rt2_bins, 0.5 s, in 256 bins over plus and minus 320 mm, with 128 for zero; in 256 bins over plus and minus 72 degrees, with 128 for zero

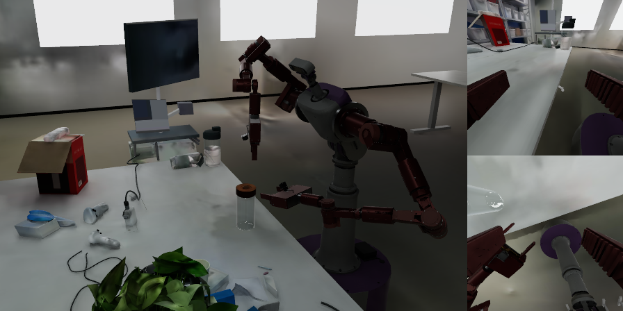R 506 43 244, 0 -1 -100, -35 -94 1, 92. L 465 143 93, 36 -91 -19, -93 -37 1, 92. Base. Camera 1219 1691 888, -33 -88 -34, -94 35 0

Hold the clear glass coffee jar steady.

0 128 128 128 128 128 128 0 128 128 128 128 128 128 0 138 130 133
